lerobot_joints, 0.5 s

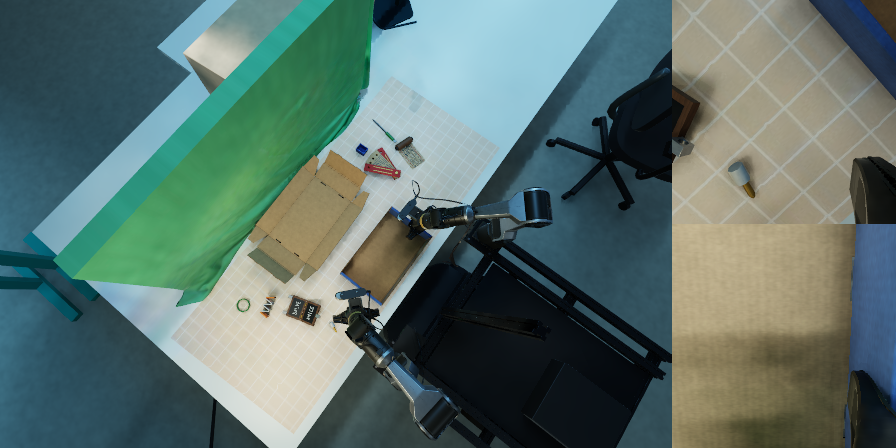R joints 38 93 -47 -10 39 44, 247 -140 43, 19 0 -98, 2 -100 0, 8. L joints -10 72 -49 -7 62 39, 231 244 130, 13 -13 -98, -67 -74 1, 0. Camera 319 238 1218, 13 -16 -98, -78 -63 0
{"right_j1.pos": 37.9, "right_j2.pos": 93.4, "right_j3.pos": -46.6, "right_j4.pos": -10.4, "right_j5.pos": 39.4, "right_j6.pos": 43.8, "right_grip.pos": 8, "left_j1.pos": -10.4, "left_j2.pos": 71.7, "left_j3.pos": -48.9, "left_j4.pos": -7.3, "left_j5.pos": 62.0, "left_j6.pos": 38.6, "left_grip.pos": 0}

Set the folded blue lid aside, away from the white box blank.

{"right_j1.pos": 37.7, "right_j2.pos": 75.1, "right_j3.pos": -43.8, "right_j4.pos": -11.5, "right_j5.pos": 39.2, "right_j6.pos": 44.4, "right_grip.pos": 0, "left_j1.pos": 1.3, "left_j2.pos": 69.7, "left_j3.pos": -50.0, "left_j4.pos": -10.2, "left_j5.pos": 66.7, "left_j6.pos": 52.2, "left_grip.pos": 0}
